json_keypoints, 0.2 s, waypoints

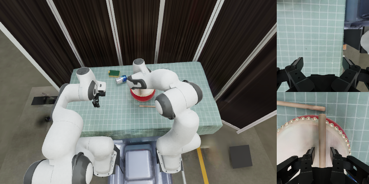R 510 -44 159, 0 0 -100, -2 100 0, 34. L 321 253 297, -4 0 -100, -100 -1 4, 85. Camera -151 -34 1202, 51 0 -86, -4 -100 -2
{"right": {"points": [509.4, -44.3, 278.7, 510.5, -70.8, 158.6, 509.5, -16.9, 158.8]}, "left": {"points": [325.8, 252.8, 416.9, 268.6, 252.1, 299.1, 373.5, 253.4, 294.9]}}

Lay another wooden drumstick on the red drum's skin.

{"right": {"points": [504.3, -49.2, 313.7, 505.6, -76.7, 193.6, 504.3, -21.0, 193.8]}}
